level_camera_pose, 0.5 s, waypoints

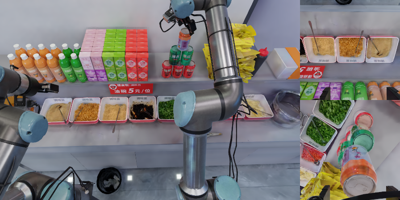R 198 557 833, 36 91 23, -52 -1 85, 87. L -434 624 477, -1 87 50, -100 1 -5, 88. Camera 1170, 1 82 57, 100 -2 0
R549639458536591523448499585087 L392656369499587550400501495088

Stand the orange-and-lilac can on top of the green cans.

R555631432536591522448500585088
